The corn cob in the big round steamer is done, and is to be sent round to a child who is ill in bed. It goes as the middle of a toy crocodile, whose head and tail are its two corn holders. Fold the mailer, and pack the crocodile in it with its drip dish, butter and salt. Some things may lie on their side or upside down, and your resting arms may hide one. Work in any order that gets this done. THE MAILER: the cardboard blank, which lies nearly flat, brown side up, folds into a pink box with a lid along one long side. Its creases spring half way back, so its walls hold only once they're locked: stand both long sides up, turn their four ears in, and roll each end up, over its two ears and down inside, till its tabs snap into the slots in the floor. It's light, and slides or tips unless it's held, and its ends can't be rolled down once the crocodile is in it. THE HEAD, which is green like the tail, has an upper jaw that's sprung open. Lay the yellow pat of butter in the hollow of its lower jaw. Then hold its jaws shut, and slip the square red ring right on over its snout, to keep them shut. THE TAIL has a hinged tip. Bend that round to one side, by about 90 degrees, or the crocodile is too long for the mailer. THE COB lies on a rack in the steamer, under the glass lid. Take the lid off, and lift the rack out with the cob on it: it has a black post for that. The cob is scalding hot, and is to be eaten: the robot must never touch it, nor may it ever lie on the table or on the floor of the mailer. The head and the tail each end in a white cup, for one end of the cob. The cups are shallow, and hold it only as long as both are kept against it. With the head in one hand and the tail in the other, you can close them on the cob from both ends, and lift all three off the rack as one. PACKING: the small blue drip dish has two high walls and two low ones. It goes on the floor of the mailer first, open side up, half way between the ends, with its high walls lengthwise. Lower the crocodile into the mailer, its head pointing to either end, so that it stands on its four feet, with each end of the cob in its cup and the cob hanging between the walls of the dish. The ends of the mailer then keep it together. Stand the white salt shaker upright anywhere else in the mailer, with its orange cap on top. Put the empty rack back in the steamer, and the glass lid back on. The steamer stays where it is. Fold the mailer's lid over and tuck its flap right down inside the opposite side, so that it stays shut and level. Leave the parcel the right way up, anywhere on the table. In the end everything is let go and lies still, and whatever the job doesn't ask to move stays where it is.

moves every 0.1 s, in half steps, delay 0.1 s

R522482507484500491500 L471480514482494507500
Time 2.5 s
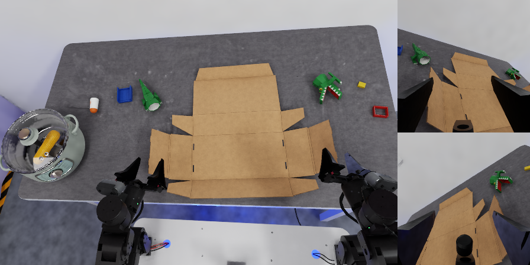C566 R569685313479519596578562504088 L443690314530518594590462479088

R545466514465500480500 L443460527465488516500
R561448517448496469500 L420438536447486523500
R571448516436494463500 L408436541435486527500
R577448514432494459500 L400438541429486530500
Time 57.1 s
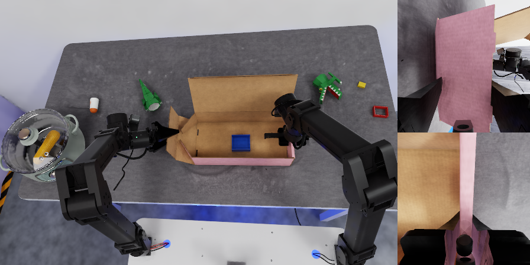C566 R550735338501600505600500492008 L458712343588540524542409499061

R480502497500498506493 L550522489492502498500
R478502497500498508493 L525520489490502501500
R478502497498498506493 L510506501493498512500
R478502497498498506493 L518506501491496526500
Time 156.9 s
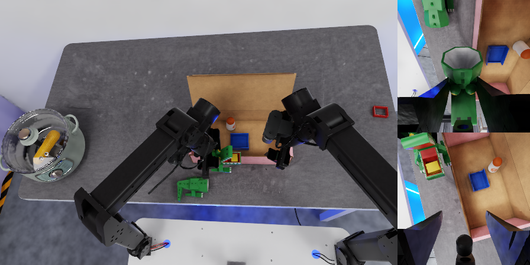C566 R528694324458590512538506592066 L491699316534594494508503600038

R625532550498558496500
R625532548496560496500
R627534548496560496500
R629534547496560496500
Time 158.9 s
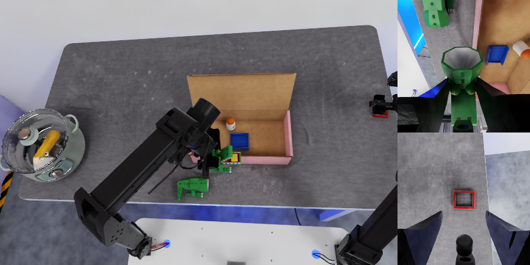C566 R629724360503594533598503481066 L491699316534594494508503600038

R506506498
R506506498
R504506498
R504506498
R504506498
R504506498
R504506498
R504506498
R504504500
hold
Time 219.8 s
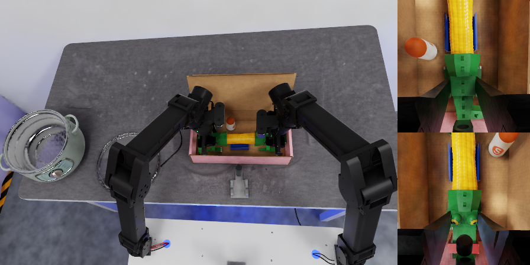C566 R526726340468595499508504600038 L488727339534594501494503400036

R496510500 L502512500
R496504500 L502506502
R496502500 L504504502
R496502500 L502504502
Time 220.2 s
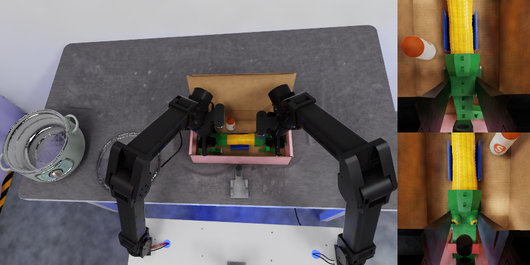C566 R526727340468595499508504600038 L488728339534594500494503400036

R496502500 L502504502
R496502500 L504504502
R496502500 L502504502
R496502500 L502504500
R496502498 L502504502
L502504502
L502504502
L502504500
L502504500
L504504502
R498500500500500500514 L504504502500500500514
R498500500500500500514 L502504502500500500514
R500500500500500500511 L502504500500500500512
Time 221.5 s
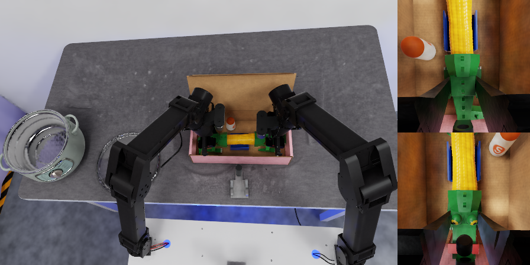C566 R524727340465594499507504600049 L490728339535594500493503400047

R512500499 L494504500
R516500499498502494500 L492504500
R516500499498502494500 L490504501
R516500499498502494500 L490504501
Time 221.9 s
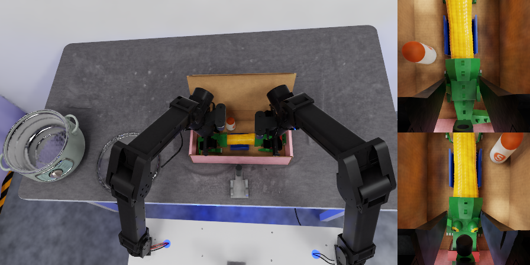C566 R524727340464593498507504600050 L490728339536593500493503400049

R516500499500502494500 L490504501
R516500499500502494500 L490504501
R522464499500504492500 L486468501
R526426501500504492500 L482430501
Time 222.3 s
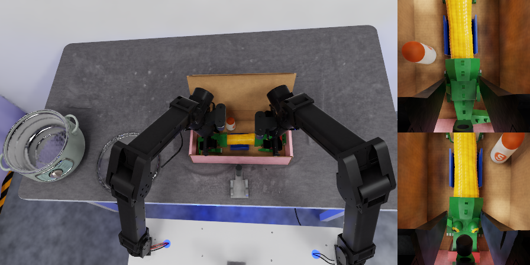C566 R524727340464593498506505600050 L490728339536593500493503400049

R528402499500502494500 L480406501
R532400494498502492500 L480404499
R528442491496502492500 L482448497
R523480489496502492500 L488484495
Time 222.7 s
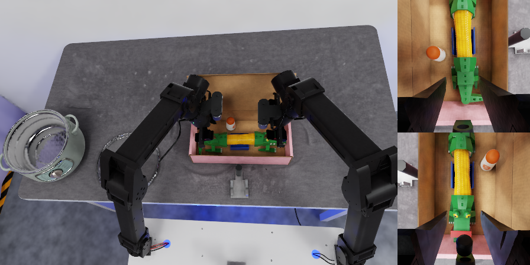C566 R525711341464593499507503600050 L488711340536593501494504400049

R520500491498502492500 L492502496
R518500495498502492500 L494502500
R518496497500504494500 L494502500
R518496499500504494500 L494502502
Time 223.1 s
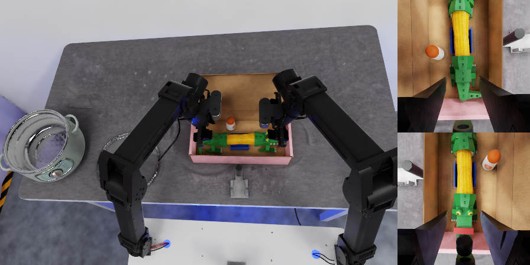C566 R525710340464593498506505600050 L487710340535594500494503400049

R516496499500502494500 L494502502
R516496499500502494500 L494502502
R516496499500502494500 L494502502
R518496497500502492500 L496502502
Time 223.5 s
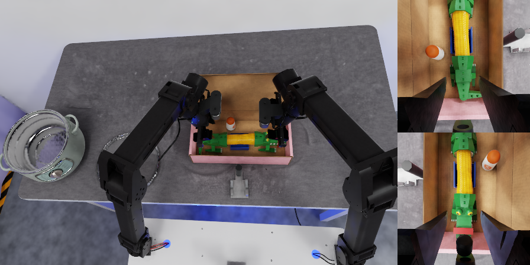C566 R525709340464593498506505600050 L487710340535594500494502400049

R518496497500504492500 L496502502
R518496497500504492500 L494502500
R518496499500502492500 L496500500
R518498499500502494500 L496500502
R518498497500502492500 L494500502
R518498497500502492500 L496500502
R518498497500504492500 L496502502
R516498499500504492500 L496502502
R528476491500510492500 L503498486497480512500
R539454484500518492500 L512496469493460520500
R574456460502540492500 L525492449495438526500
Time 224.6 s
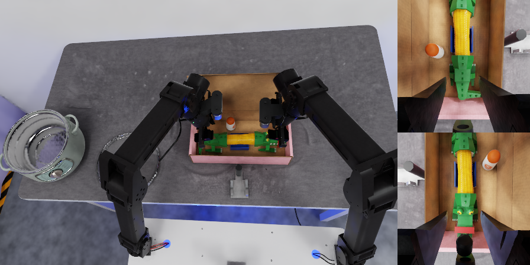C566 R526708339464593498509505600050 L488710338531595501500501400049

R605474443501560490500 L527494439497422528500
R621484436501574490500 L527496437505410524500
R621484438504578492500 L527500439513402519500
R621482436504582494500 L529500442522400509500
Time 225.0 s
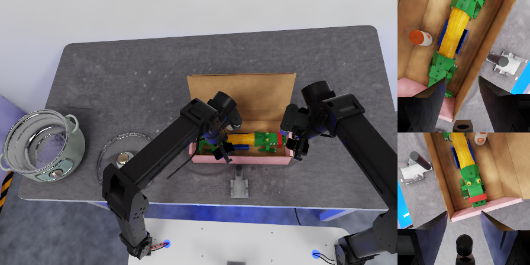C566 R543702328466594511542505591050 L495709326512599511543505410049

R621482436504586496500 L531502444530400500500
R617484436504588496500 L529502450536406490500
R613486436504588498500 L528504457537412482500
R599488443502580498500 L524506467535424476500
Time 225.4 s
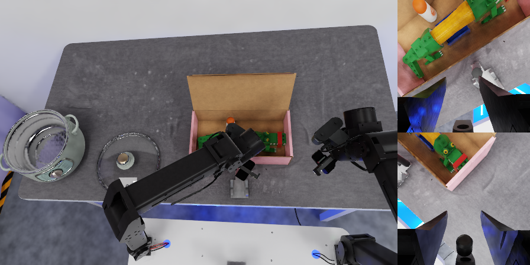C566 R564699317475592529582504558050 L502711314500595530584517448049

R589490447502572498500 L521508473535432472500
R574492456502562496500 L517508481531444472500
R564492461502554496500 L515504487527454475500
R543496476500534494500 L506498500519470483500
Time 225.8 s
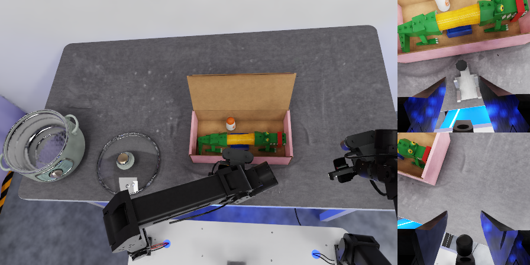C566 R579697308487591540598506517050 L507714306500588547599507487049

R527498485498518492500 L498492508512484493500
R520498491498510492500 L495490512510492499500
R518498491498508492500 L495492512508496500500
R518498491498506492500 L495492510508498502500
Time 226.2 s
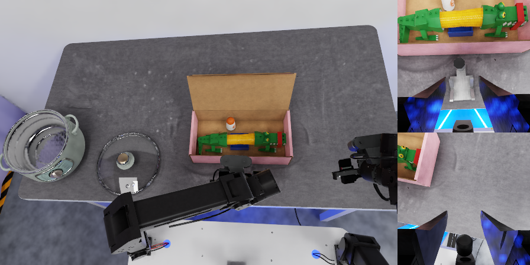C566 R580697307489591541599507512050 L508714306500587549600504493049

R518498491500506492500 L495492510508498502500
R518498491500506492500 L495492510508498502500
R518496491500506492500 L495492510508498502500
R518496493500506492500 L495492510506496502500
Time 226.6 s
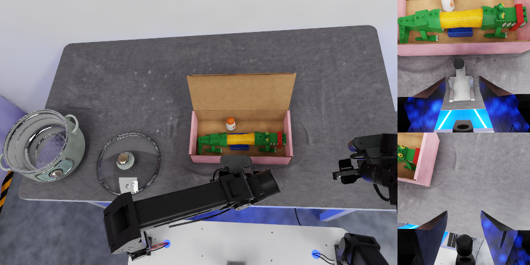C566 R580697307489591540599507512050 L508714306500587549600504493049

R516496491500506492500 L495492510506496502500
R516496491500506492500 L495492510508498502500
R516496493500506492500 L495494510508498502500
R516496493500506492500 L495494510508498502500
R516496493500506492500 L495494510506498502500
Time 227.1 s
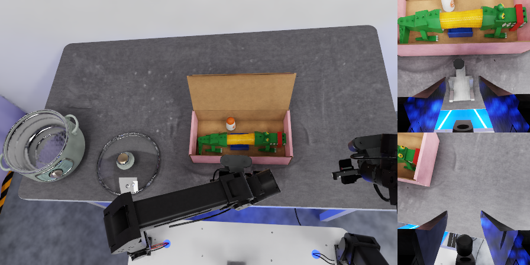C566 R581697307489591541599507512050 L508714306500587549600504493049

R516496493500506492500 L495494510506498502500
R516496493500506492500 L495496518
R516496493498506492500 L495496528
R514498493498504494500 L498496530
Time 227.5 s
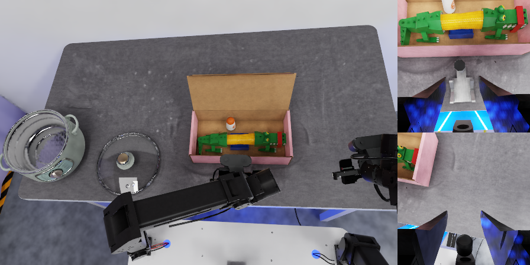C566 R581697307491591541599505511050 L507714308500587550600504494049

R508500496 L501496520
R508500496 L503496516
R508500496 L501496518
R508500496 L501498520
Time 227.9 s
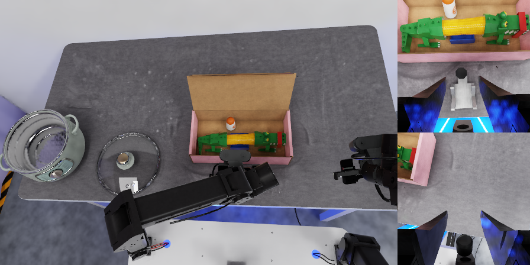C566 R582697307492591540599505510050 L507714311499586550600505494049

R506500496 L501498520
R506500496 L503498518
R506500496 L503496514
R506500496 L502496508
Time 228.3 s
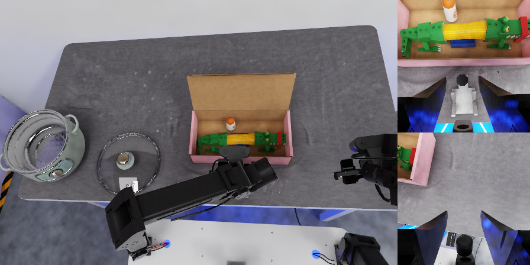C566 R582697307492591540599505510050 L507714314499586551600505494049

R506500496 L500496504
R506500496 L500496504
R504500498 L500496504
L500496504
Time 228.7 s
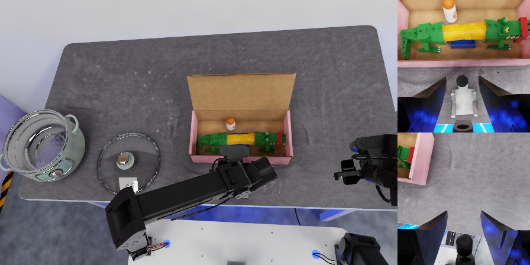C566 R582697306493591540599504510050 L507714314499586551600505494049

L500496504
L500496504
L500496504
L500496504
hold
L500516502502498500491
L500528502502498500491
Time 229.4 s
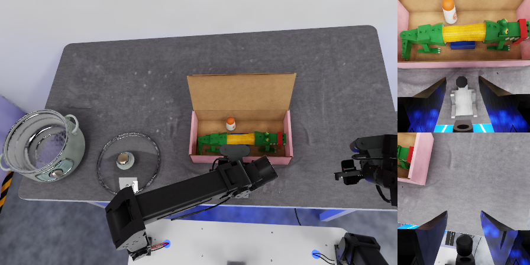C566 R583697306493591540599503509050 L507714315500586552600504494045

L498536500500500500494
L498526498
L500522498
L500522498
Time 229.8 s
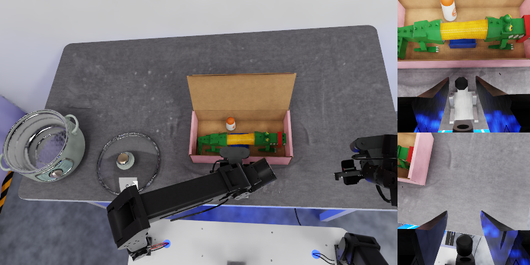C566 R583697306493591540600503509050 L507718315500585552600504494040

L498524498
L498522498
L498522498
L498522498
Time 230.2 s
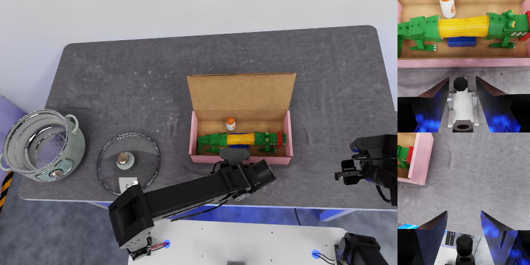C566 R583697306493591540600503509050 L507722315500585552600504494040

L498516496
L498510496
L498506498
L496506496
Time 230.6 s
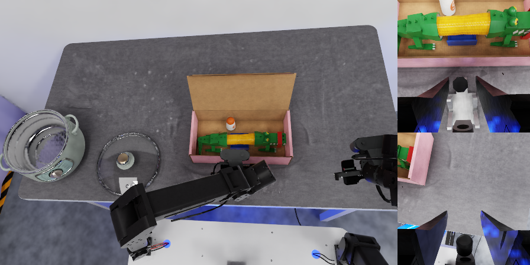C566 R583697306493591540600503509050 L507723315500585552600504494040

L496506496
L498506496
L498506496
L498506496
L498506496
L498506496
L498506498
L498506498
L498504498
L498504498
hold
L500502498500500500460
L500502498500500500460
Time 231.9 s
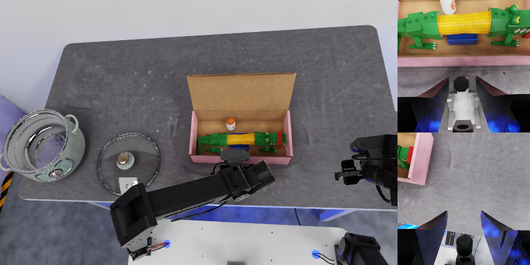C566 R583697306493591540600503509050 L507723315499586552600504494032

L500502498500500500475
L500502498500500500481
L500502498500500500480
L500502498500500502480
hold
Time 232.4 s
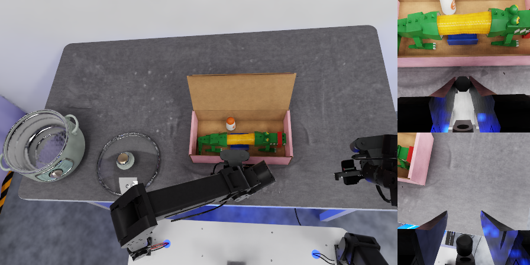C566 R583697306493591540600503509050 L507723315500585552600504494020

hold
hold
hold
hold
hold
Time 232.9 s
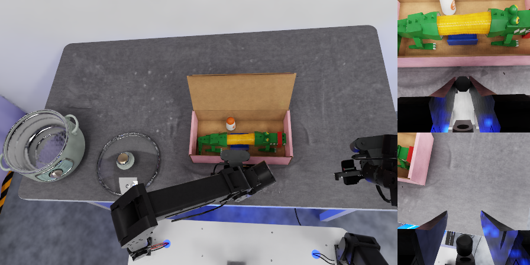C566 R583697306493591540600503509050 L507723315499585552600505494020

L490468501498498500490
L482432501498496500490
L446404511500486498490
L413398521502478496490
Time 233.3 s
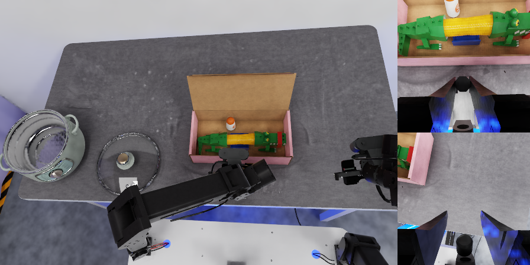C566 R583697306493591540600503509050 L505717314497586551600506495020

L387404524500474500490
L385404522502476500490
L387402520502476498490
L385402520502476500490
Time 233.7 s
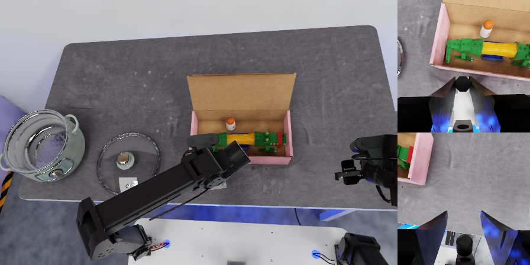C566 R583697306493591540600503509050 L484698319490586550599505512020

L383406520500478500490
L381410518500478500490
L375422518500478500490
L371432519500478500490
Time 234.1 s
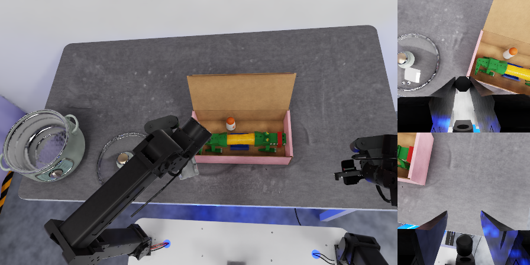C566 R583697306493591540600503509050 L462681323482586548596504529020

L365450519500480500490
L363462519502480500490
L363476521502482500490
L363484525502482500490
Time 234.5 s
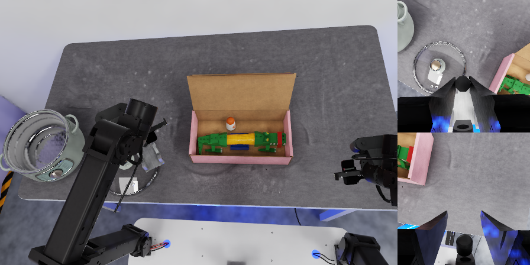C566 R583697306493591540600503509050 L430673328472587542588505547020

L363488529504484500490
L363488529506484500490
L363486531508484500490
L363486531508484500490
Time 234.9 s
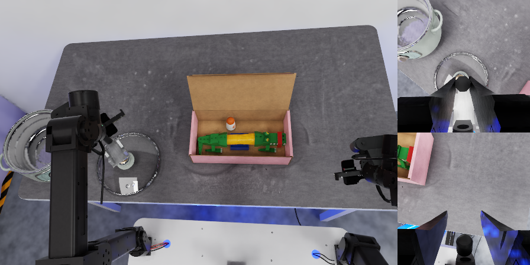C566 R583697306493591540600503509050 L406674332467587536580505559020

L362492533506484502490
L362494533506484502490
L361500531508482502490
L359502531508482504490
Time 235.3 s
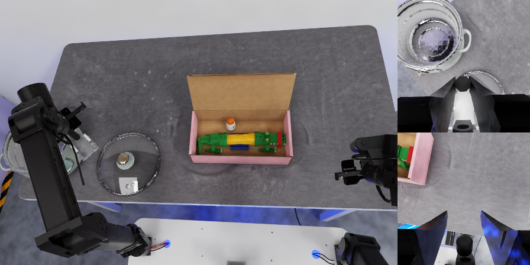C566 R583697306493591540600503509050 L378675337463588530571505570020

L359506531508480504490
L359510531508480504490
L361516529506480504490
L361520529506480504490
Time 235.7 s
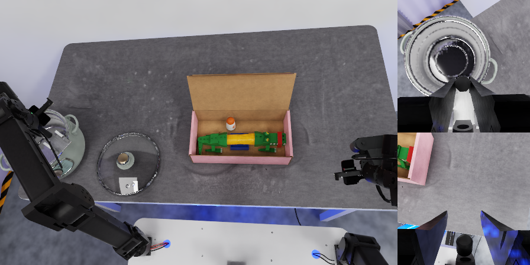C566 R583697306493591540600503509050 L347681342458588524558505582020

L367532527506478504490
L373544521504476504490
L421568512504482504490
L468590504504490504490
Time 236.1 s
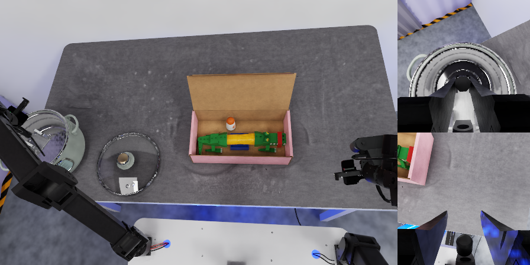C566 R583697306493591540600503509050 L326691346456588519547505588020

L490578509506498506490
L487556513511500509490
L485536511511500509490
L487526511508500508490
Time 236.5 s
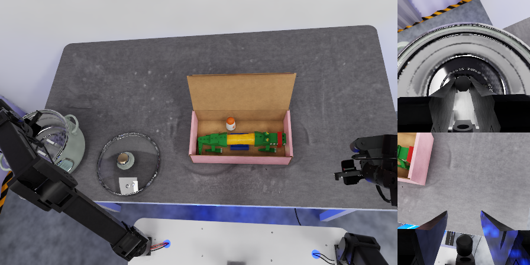C566 R583697306493591540600503509050 L325710345456588516545506589020

L486504509508500506490
L492502504
L496502502
L496502500
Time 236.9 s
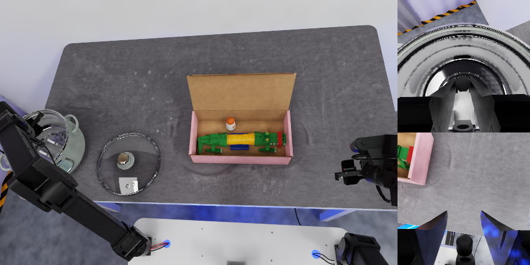C566 R583697306493591540600503509050 L324711346454587519545505589020

L496502500
L496502500
L496502500
L496502500
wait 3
